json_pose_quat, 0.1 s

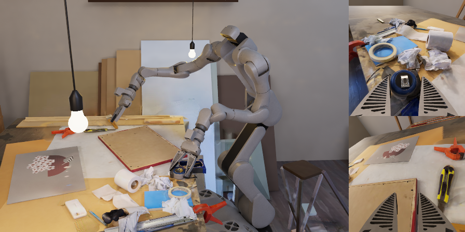R 658 -321 100, 61 47 -64, 30 -88 -36, 53. L 467 345 39, 64 44 -63, 61 -79 6, 77. Camera 982 1685 855, -32 -88 -34, -94 34 0
{"right": {"position": [0.658, -0.321, 0.100], "rotation": [0.228, -0.903, -0.077, -0.354], "gripper": 0.053}, "left": {"position": [0.467, 0.345, 0.039], "rotation": [0.113, -0.849, -0.304, -0.416], "gripper": 0.077}}

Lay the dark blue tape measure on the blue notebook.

{"right": {"position": [0.658, -0.320, 0.100], "gripper": 0.055}, "left": {"position": [0.469, 0.344, 0.073], "rotation": [0.109, -0.848, -0.306, -0.418], "gripper": 0.073}}
